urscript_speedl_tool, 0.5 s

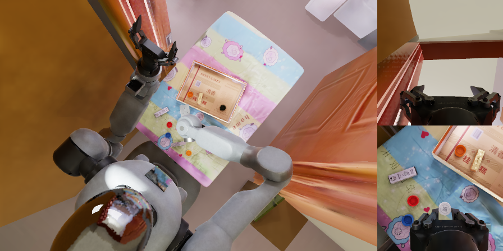R -2 1268 137, -2 99 14, 99 0 16, 28. L -71 582 293, 25 -95 18, 80 10 -59, 102. Camera 1329, 1 99 10, 100 -1 0

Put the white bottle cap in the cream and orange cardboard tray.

speedl(in_tool([0.078, 0.115, -0.010, -0.04, 0.10, 0.29]), a=5) # right
rq_move(255) # right
speedl(in_tool([0.000, 0.000, 0.000, 0.00, 0.00, 0.00]), a=5) # left
rq_move(0) # left
